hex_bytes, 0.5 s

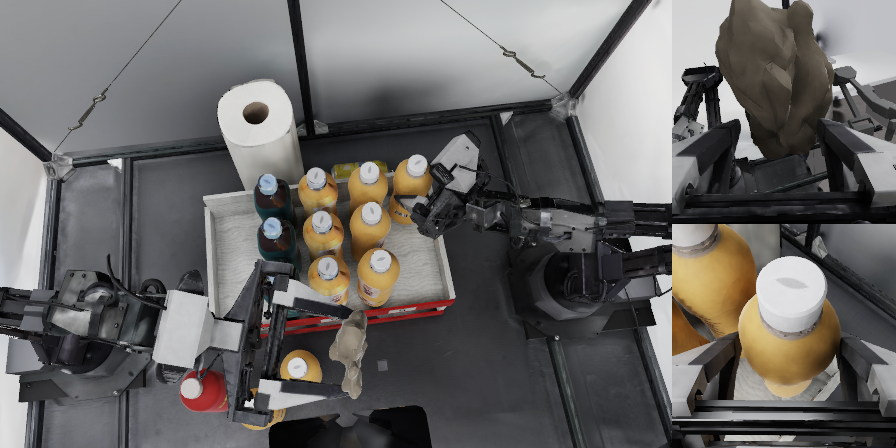R 118 811 371, -60 60 53, 65 -2 76, 69. L 6 503 52, 99 0 -14, -14 9 -99, 57. Camera 1062, -2 94 34, 100 2 0

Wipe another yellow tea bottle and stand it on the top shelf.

88077A59A8B57F07720007FB801804800800800C24
